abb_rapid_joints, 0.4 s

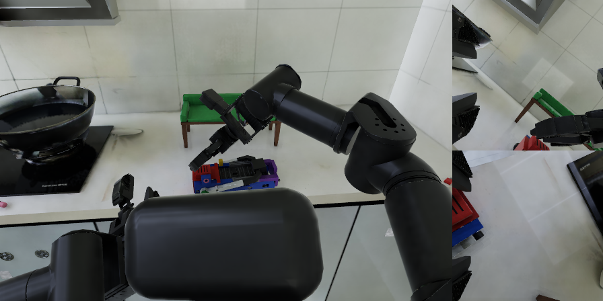R joints -103 -15 89 -56 -80 57 31, 613 49 61, 19 61 -77, 85 -50 -18, 82. L joints -43 62 -60 -151 45 59 73, 480 188 107, 100 5 8, 9 -63 -77, 46. Camera -67 20 562, 83 -7 -55, -8 -100 0
T_ROB_R: MoveAbsJ [-102.8,-14.8,88.8,-56.0,-80.0,57.2,31.4], vmax, fine, tool0;
T_ROB_R: g_MoveTo 82.4;
T_ROB_L: MoveAbsJ [-43.3,61.7,-60.4,-150.5,45.1,59.3,72.6], vmax, fine, tool0;
T_ROB_L: g_MoveTo 46.1;

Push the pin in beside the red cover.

T_ROB_R: g_MoveTo 82.1;
T_ROB_L: MoveAbsJ [-44.2,61.1,-55.4,-152.1,55.1,63.5,76.0], vmax, fine, tool0;
T_ROB_L: g_MoveTo 47.3;
